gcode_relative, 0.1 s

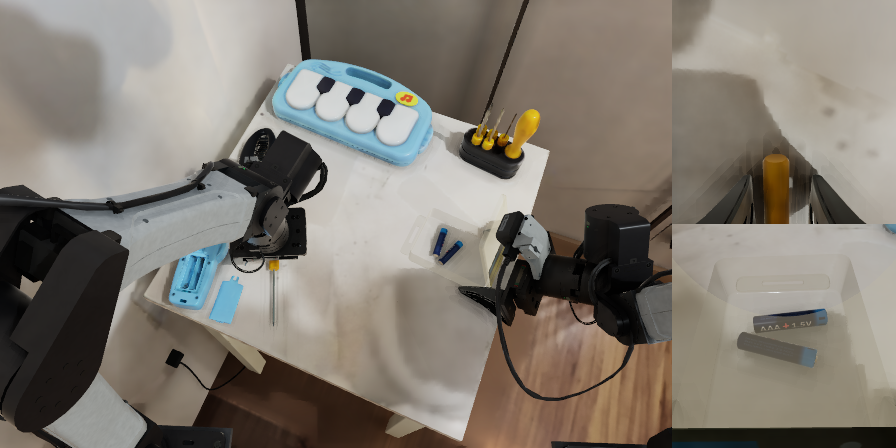R 277 -133 16, 35 78 -52, 90 -43 -3, 97. L 297 173 14, 21 4 -98, 9 -100 -2, 29. Camera 7 58 709, 43 3 -90, 4 -100 -2

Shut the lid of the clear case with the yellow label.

T1 G91 G1 X0.0 Y0.0 Z0.0 A-0.1 B0.0 C0.2 S98.2
T2 G91 G1 X0.0 Y0.1 Z0.3 A0.0 B0.0 C0.0 S29.3
